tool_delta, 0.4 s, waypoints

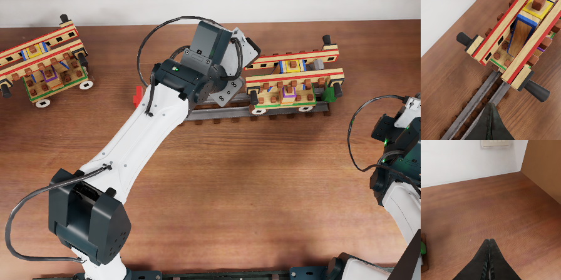R 438 729 344, 41 38 83, 91 -6 -42, 2. L 39 671 402, 39 77 50, 68 12 -73, 0. Camera 898, -1 94 35, 100 1 0

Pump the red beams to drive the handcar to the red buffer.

R554416517564494449498 L513492478500505501500
